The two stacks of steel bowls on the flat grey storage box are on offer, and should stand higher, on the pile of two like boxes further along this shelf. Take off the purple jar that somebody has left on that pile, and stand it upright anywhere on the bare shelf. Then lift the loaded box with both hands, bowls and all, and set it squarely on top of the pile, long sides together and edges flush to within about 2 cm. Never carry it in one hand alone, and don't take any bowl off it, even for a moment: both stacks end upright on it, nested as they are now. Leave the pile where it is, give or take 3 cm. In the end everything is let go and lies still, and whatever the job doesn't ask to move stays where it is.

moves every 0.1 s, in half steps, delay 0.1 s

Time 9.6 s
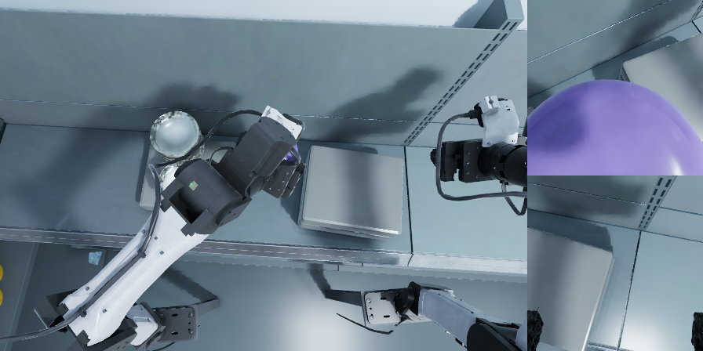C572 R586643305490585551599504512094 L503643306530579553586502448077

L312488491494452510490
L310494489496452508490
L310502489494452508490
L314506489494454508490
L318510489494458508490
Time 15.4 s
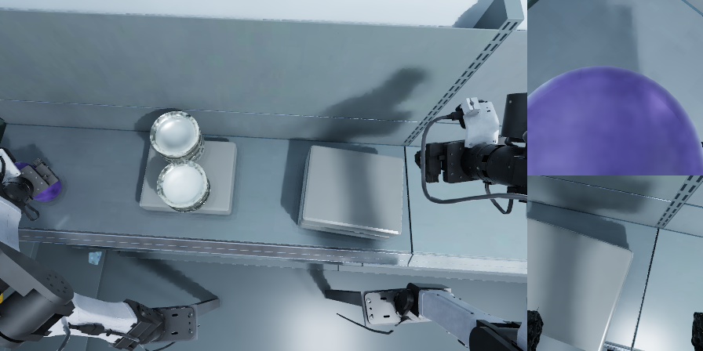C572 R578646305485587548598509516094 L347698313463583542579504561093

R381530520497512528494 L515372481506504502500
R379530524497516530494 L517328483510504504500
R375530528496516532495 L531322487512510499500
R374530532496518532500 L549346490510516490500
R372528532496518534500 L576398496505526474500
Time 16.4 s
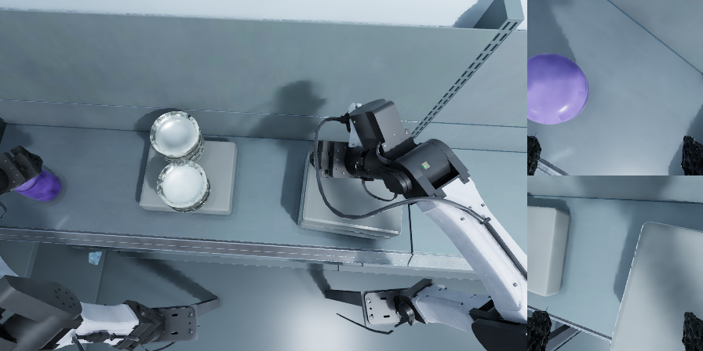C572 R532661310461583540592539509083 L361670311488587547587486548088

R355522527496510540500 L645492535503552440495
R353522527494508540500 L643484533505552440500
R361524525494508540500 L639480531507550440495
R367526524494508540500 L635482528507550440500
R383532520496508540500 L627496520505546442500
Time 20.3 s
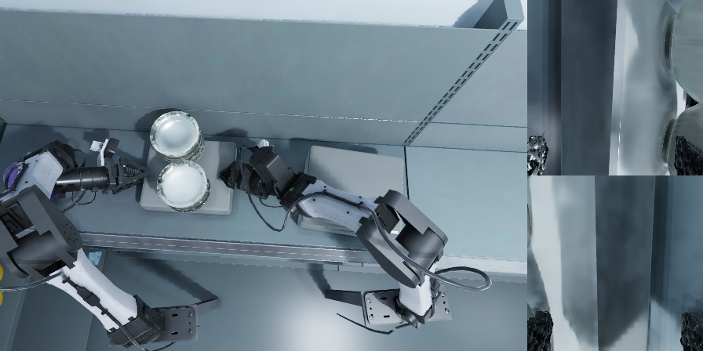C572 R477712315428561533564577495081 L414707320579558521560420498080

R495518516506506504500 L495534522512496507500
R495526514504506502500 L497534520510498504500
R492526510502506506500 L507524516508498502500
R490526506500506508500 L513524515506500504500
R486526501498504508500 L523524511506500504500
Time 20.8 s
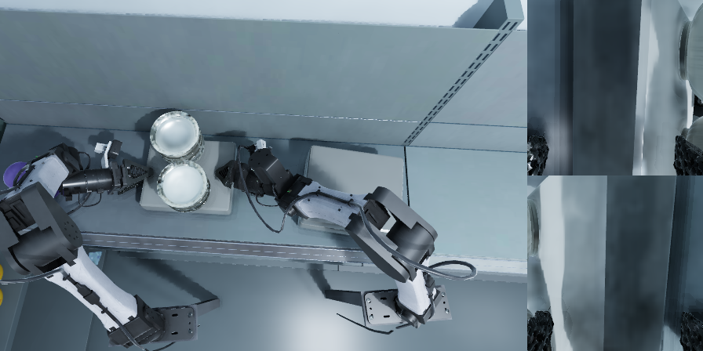C572 R474713317424554536558582498081 L415710321580555524557418497079

R484526499496504506500 L526524509504502506500
R488526497496502502500 L518526507503502512500
R488528497494502498500 L512526507503504516500
R488528497494502496500 L508526504503504520500
R484528495494502494500 L508526504503504522500
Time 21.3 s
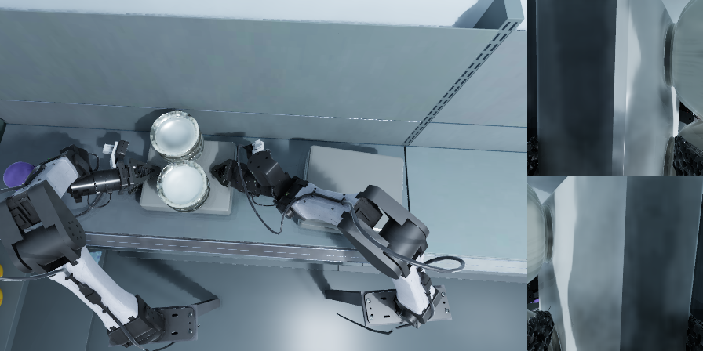C572 R471713318421548538552586498080 L420710322584548526551414496078

R484528495494500494500 L508528504503506522500
R486530493496500492493 L506530504501506522493
R488532493496500492493 L504532504501508522493
R490532492496498494486 L504530502501508520486
R490528492496498494486 L504526502501508518486
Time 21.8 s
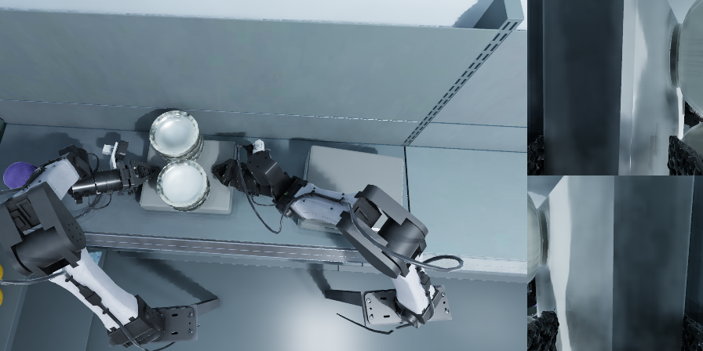C572 R471714318422549539552585497072 L420711322582551527553415497069

R490522490496498496486 L504518502501508516486
R492514490496496496486 L502512502499506512486
R492516490496496496493 L502512502499506512493
R492516490496496496493 L502512502499506512493
R492516490496496496493 L502512502499506512493
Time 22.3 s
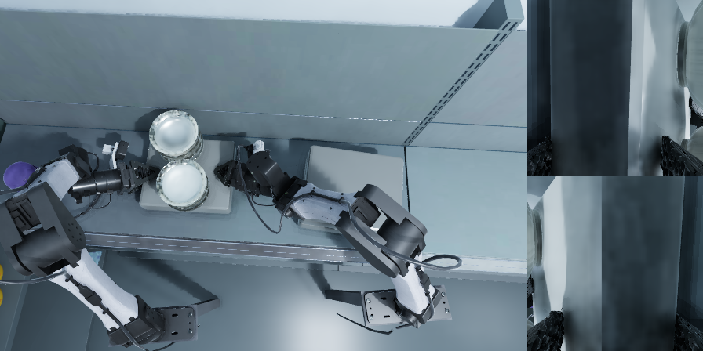C572 R472714318423550539553585496065 L420712322581552527555416496063

R492516490496496496490 L502512502499506512490
R492516490496496496490 L502512502499506512490
R492516490496496496490 L502512502499506512490
R492516490496496496490 L502512502499506512490
R492516490496496496490 L502510502502506510490
R492516490496496496490 L502510502502506510490
R492514490496496496490 L502510502502506510490
R494516490496496496490 L502510502502506510490
R494516490496496496490 L502510502502506510490
R492514490496496496490 L502510502502506510490
R498500494502498498490 L500498500504504504490
R502484498506500500490 L498486498506500500490
R502466496508500500490 L500466498508500500490
R502446496512500499490 L500448496512500501490
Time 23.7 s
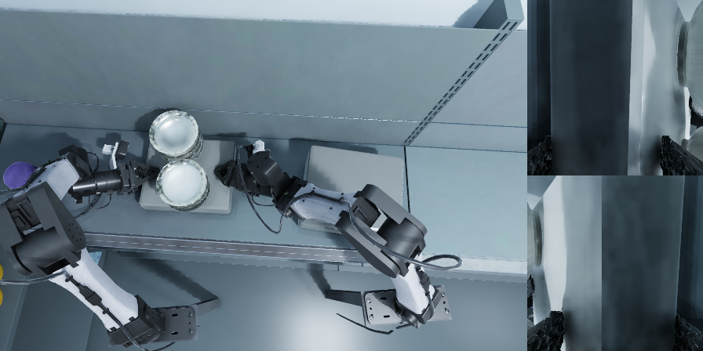C572 R472714318423550539553585497065 L420712322581552527555416496063

R504418496514500499490 L500420496514500501490
R504388494516500499490 L500392494516500501490
R502362496518498499490 L500364498518500501490
R500344502520498501490 L498344504522500503490
R500336508522498501490 L496336510522500503490
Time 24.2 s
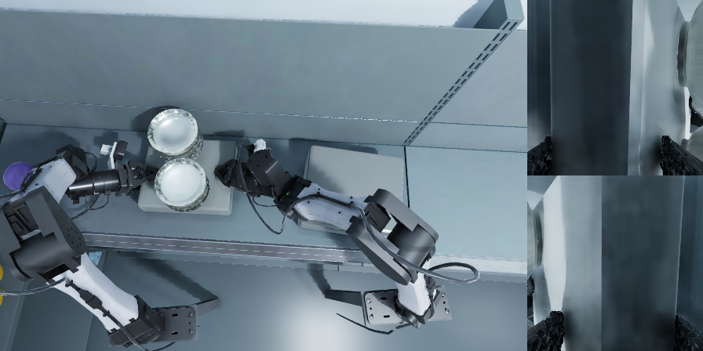C572 R473708316423551538553584494065 L421706320582552526554416499063

R497334512522498501490 L495332514524500503490
R510338508522500501490 L508338510524500501490
R522342505522498499490 L518342507522500501490
R544354500522500499490 L542352504522500501490
R562360499522500499490 L560358505524502501490
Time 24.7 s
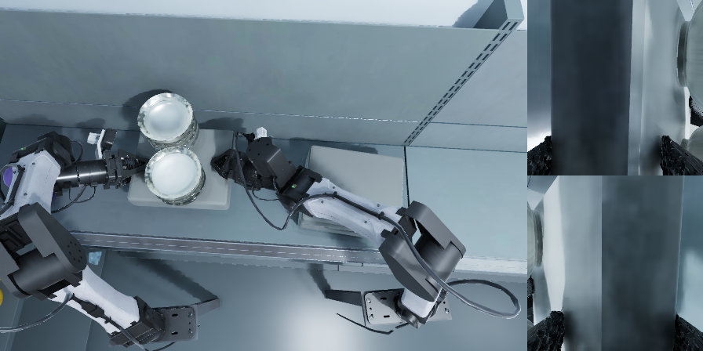C572 R474691316423551539553584494065 L422689320581552525554416499063

R578376496522498501490 L576374502526502501490
R589394490522498501490 L586390500528502503490
R580414492522498501490 L576412500528502501490
R580426492524498501490 L578424502528502501490
R582432496526498501490 L580430506530504501490
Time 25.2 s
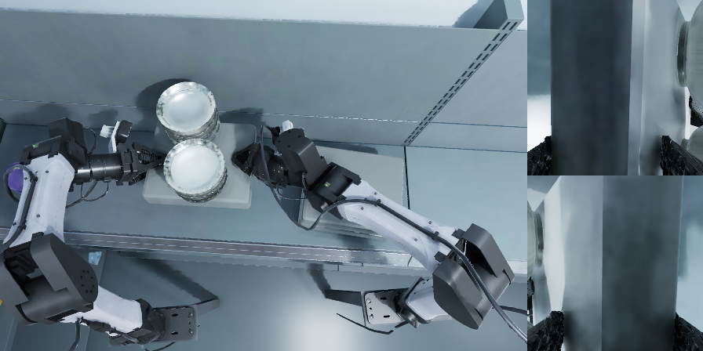C572 R488679314424552539553584492065 L436677318582553523554416501063

R582434494526498501490 L580430506530502501490
R584432496528498501490 L584428508532502502490
R586434498530498501490 L584430508534502502490
R590438498530498501490 L588434508534502502490
R592440498532500500490 L590436510534504500490
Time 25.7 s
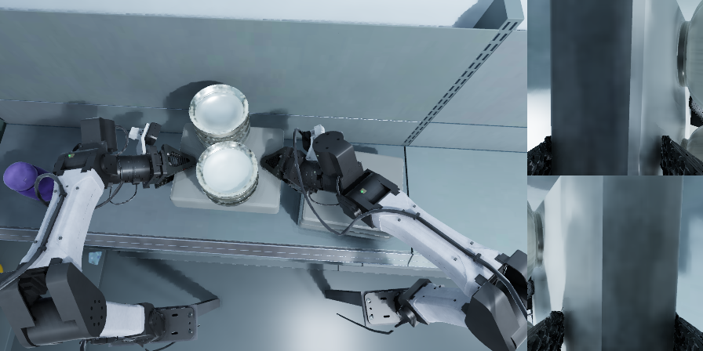C572 R505678310425553539553584488065 L453676316582554520555416502063

R590440500532500500490 L590436512536502500490
R592440500534500500490 L589436514538502500490
R562440507534498500490 L561434517538502500490
R562440507536498500490 L561434519540502500490
R568440507536498500490 L567434517540502500490
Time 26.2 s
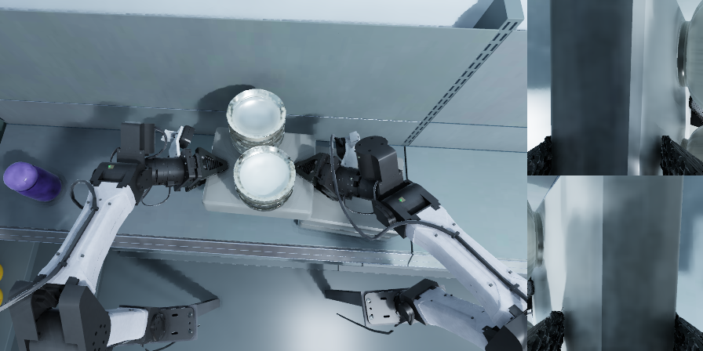C572 R521678307426554540552584485065 L470677314582554517555416503063

R586442502536498500490 L585436514540502500490
R562440503536496500490 L563434517542500498490
R560440503538494498490 L561434519542500498490
R568440505538496498490 L565434517542502498490
R584442502538498498490 L585434514542502498490
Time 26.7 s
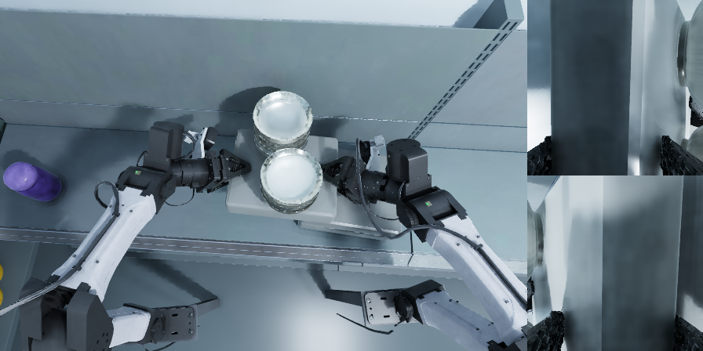C572 R535679305426553540552584484065 L483677312582555516555417503063

R562440503538496498490 L565434517542502496490
R562442503536496498490 L565436521542502496490
R570444505536498498490 L569440521540504496490
R586446500534498496490 L589440518538506494490
R566444503534500496490 L567442525538506494490
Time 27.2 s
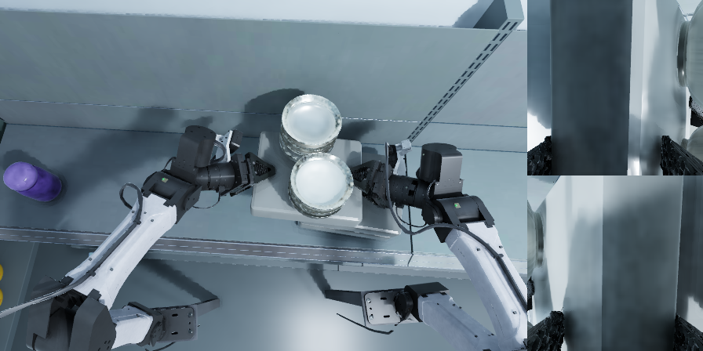C572 R548678303425551541550585486065 L497676310581556517557418501063

R566446503532500494490 L569444525538506494490
R574444504532500494490 L575444524536506492490
R588444502534500494490 L591442522538506492490
R590452504532498494490 L593450522536506492490
R586462504530496493490 L589462522534504492490
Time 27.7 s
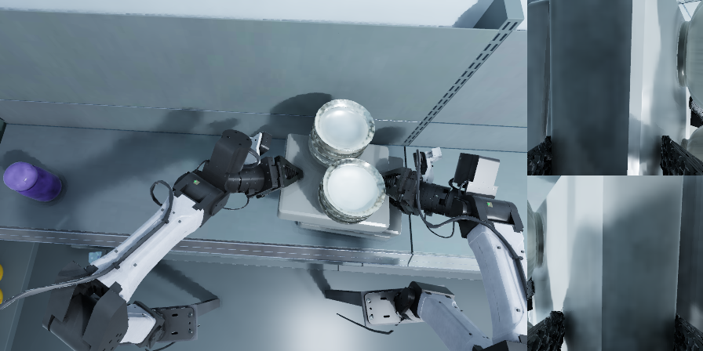C572 R561679300426550544549586486065 L510676309581557516557418499063

R568464503528496493490 L571466521532504492490
R554478501526496493490 L557478521528504491490
R542482504524496493490 L547484520528504491490
R534478508524496493490 L537478522528504491490
R524482509524494493490 L527484523526504491490
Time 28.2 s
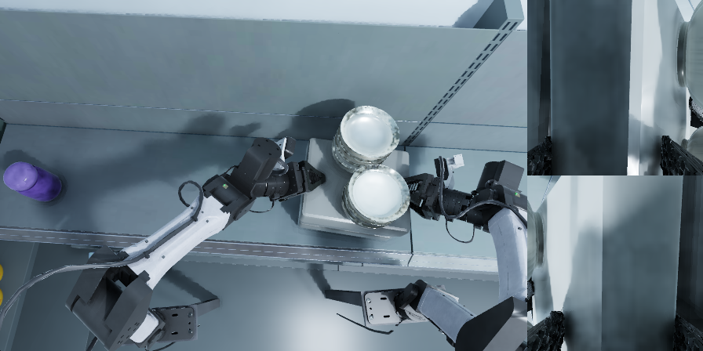C572 R574683299426549546549586486065 L523680308581556516558418497063

R514488507520496495490 L519488521524504491490
R510494504518496495490 L515494519522504493490
R508496502516496495490 L511496517520504493490
R504500500512496497490 L507498514518502495490
R502504498510496498490 L505502512516502495490
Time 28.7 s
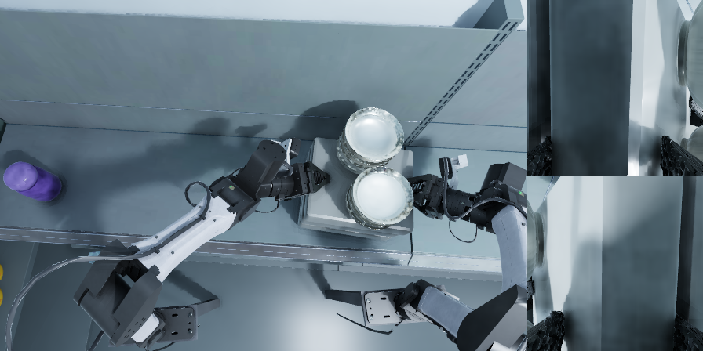C572 R577685300426548548550586490065 L526682308582554517556418493063

R500510496508496498490 L504506510512502497490
R500512494506498498490 L504508508510502496490
R500514494 L504510508508502496490
R500518494500498496490 L502514508506502498490
R500518494 L502512508
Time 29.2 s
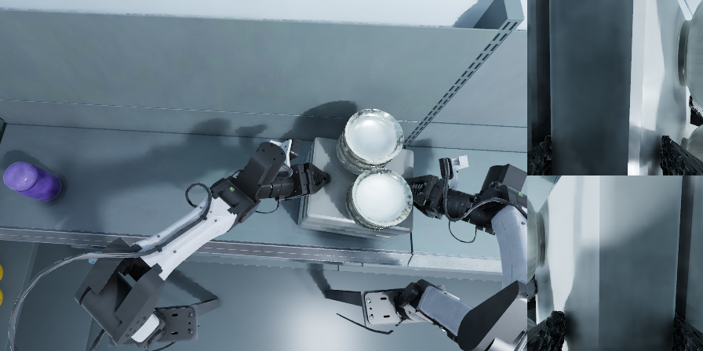C572 R578686300426546549549587493064 L526683309583553519555417491063

R498518492 L502512508
R498518492 L502512508
R498518492 L502512508
R498518492 L502512508
R498518492 L502512508
R498518492 L502512506
R498518492 L502512506
R498518492 L502510506
R498518492 L502512506
R498518492 L502510506
R498518492 L502510506
R498518492 L502510506
R496504496500498498514 L502500504502500500514
R494490502500500500509 L504490500500500500509
R500488500500500500513 L500484502500500500512
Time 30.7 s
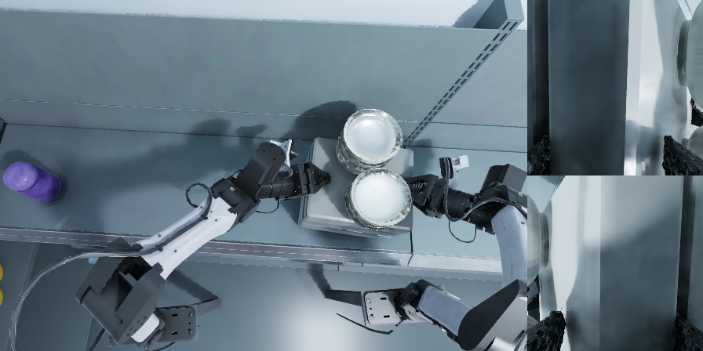C572 R578685300425544550547588494069 L526683309583553519555417491069

R508492496498500494506 L492488502500500500505
R518490493498500494510 L482484505500500500510
R528488491496500494507 L470482507500498500507
R537482488496498492512 L456476508500498500512
R539474482496498494509 L444470507500498502509
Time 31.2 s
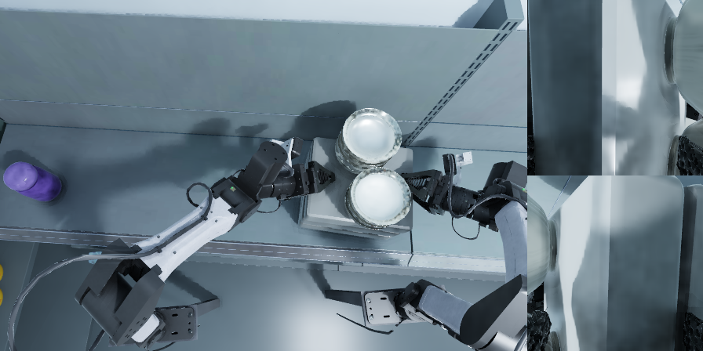C572 R580684302425544550548588495086 L527681309583553519555417490085

R545458472499496488505 L428460505500498504507
R548450464499494484500 L418448506502496506500
R546446458499494476500 L424424504510496504500
R536446454497492474500 L432404503516498503500
R518458453495492480500 L448410508518498499500
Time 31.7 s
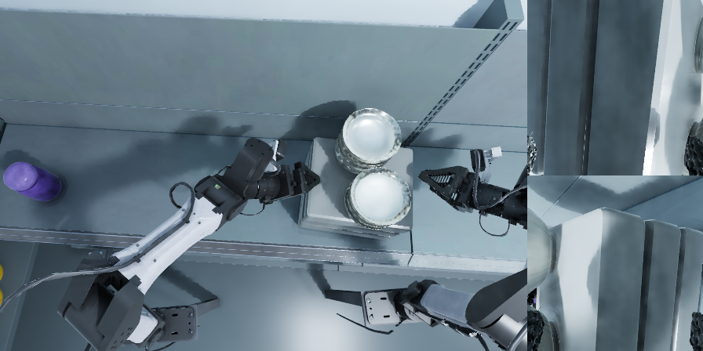C572 R592678302432551552559581497092 L516682306576563516564423496093

R508464456495492484500 L459420516518496497500
R498472462494494492500 L473428527518496493500
R494474468496496496500 L480428533518496491500
R491476474 L486424537521494487500
R489476475 L490420540523494485500
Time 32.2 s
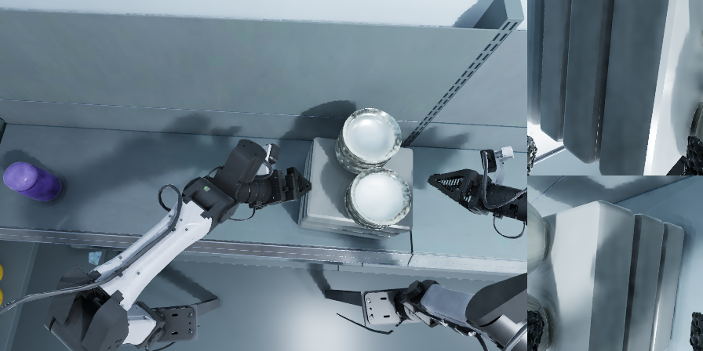C572 R595675299435558549566576499092 L512680303573568513568427497093

R489474477 L490424540523494485500
R489474477 L490422540523494485500
R491476480 L492430536521494485500
R491482484 L499448524517498489500
R492490490 L505474512510500492500
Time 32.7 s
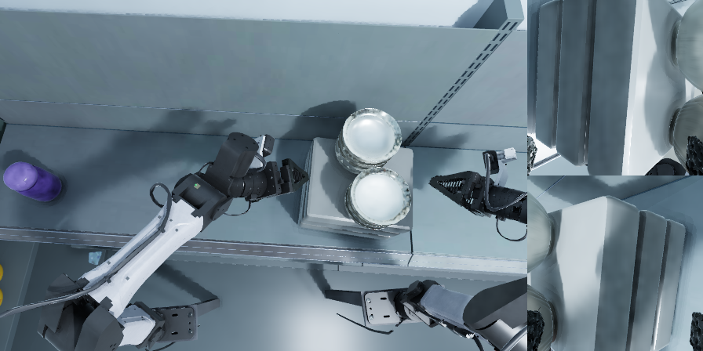C572 R595673297435558550566575499092 L510672306575564519566425494093

R494498494 L508492508506500496500
L504498504
L504502502
L502504500
L500506500
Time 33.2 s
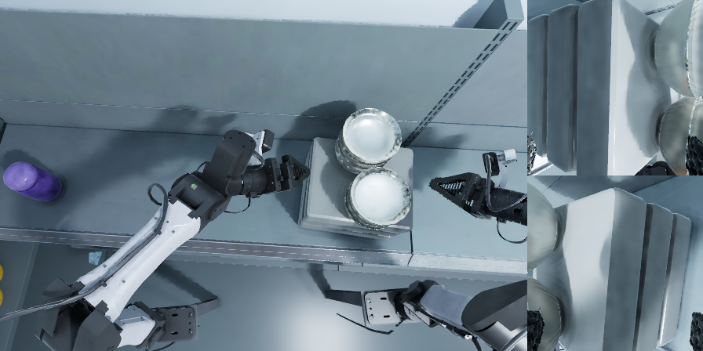C572 R594672296434558548565576498092 L510669307576561522563423491093

L500508498
L500508498
L500508498
L500508498
L500508498
L500508498
L500508498
L500508498
L500508498
L500508498
L498508498
L498508498
L498508498
L500506498
L500504498
hold
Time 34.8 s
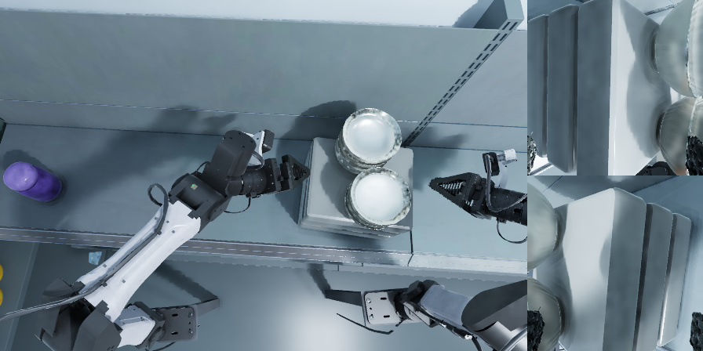C572 R594672296434558548565576498092 L510669307576561522563423491093

done
